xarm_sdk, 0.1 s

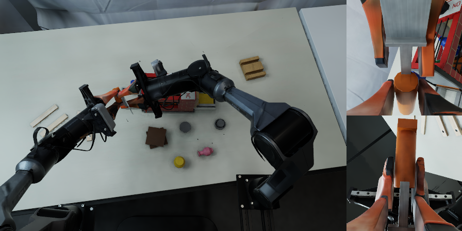R 290 79 231, -1 94 -35, -62 -28 -73, 22. L 310 105 202, 66 -68 -31, -63 -27 -73, 22. Camera 6 -2 869, 32 -7 -94, -14 -99 2
right.set_servo_cartesian([290.5, 78.6, 231.0, -115.7, 35.7, -14.9])
right.set_gripper_position(186)
left.set_servo_cartesian([309.8, 105.4, 202.3, -113.4, -37.6, -121.1])
left.set_gripper_position(187)

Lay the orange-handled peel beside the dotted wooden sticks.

right.set_servo_cartesian([290.7, 55.8, 238.0, -115.7, 35.3, -14.8])
right.set_gripper_position(183)
left.set_gripper_position(94)
